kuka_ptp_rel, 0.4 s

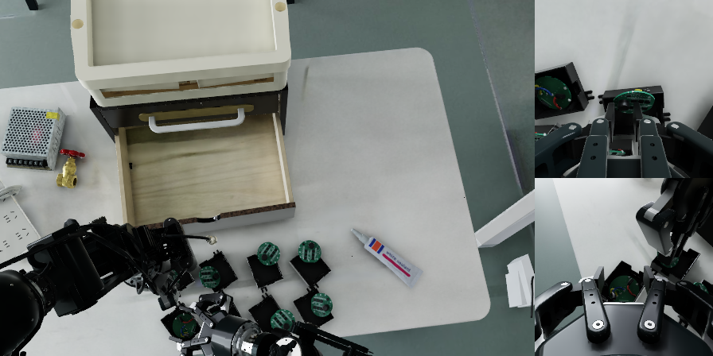R joints 18 4 27 80 18 -26 -5, 265 121 52, 30 74 -61, 92 -38 -1, 52. L joints -82 6 42 -60 92 -25 -27, 349 141 33, -4 -13 -99, 95 32 -8, 22. Camera 193 -29 1048, 32 -3 -95, -10 -100 0

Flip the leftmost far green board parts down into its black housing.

R: PTP_REL {A1 7.28, A2 -13.71, A3 -6.29, A4 16.22, A5 -3.16, A6 -3.15, A7 -0.72}
R: GRIP(59.1)
L: PTP_REL {A1 0.01, A2 -0.09, A3 0.08, A4 0.15, A5 0.24, A6 0.21, A7 -0.15}
L: GRIP(3.9)
